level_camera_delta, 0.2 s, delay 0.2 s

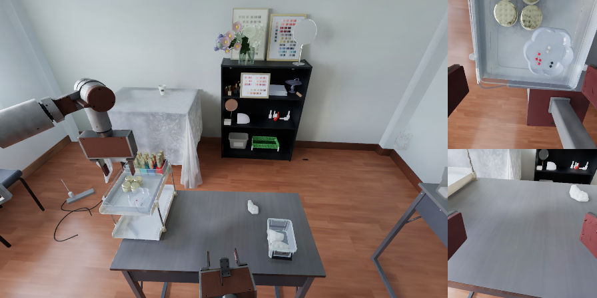R -5 700 375, -12 31 94, 99 0 13, 84. L -369 503 572, 0 100 1, 100 0 4, 84. Base. Head 0 36. Camera 813, 0 58 82, 100 0 0

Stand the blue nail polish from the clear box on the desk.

R500500500500500500500 L500500500 B519493500
